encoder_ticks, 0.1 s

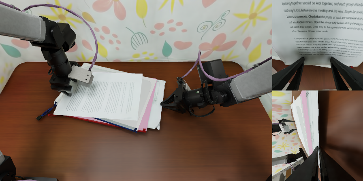R joints 19 108 36 14 -46 43, 280 -86 27, 12 80 -59, -11 -58 -80, 2. L joints -8 115 71 -46 -1 86, 348 266 26, 1 2 -100, -100 6 0, 63. Camera -13 8 520, 58 2 -81, 3 -100 0
2265,3278,2462,2207,1529,2536,2,1961,3352,2857,1521,2039,3027,63

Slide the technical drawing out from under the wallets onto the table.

2264,3281,2464,2194,1528,2532,0,1962,3364,2842,1539,2043,3029,63
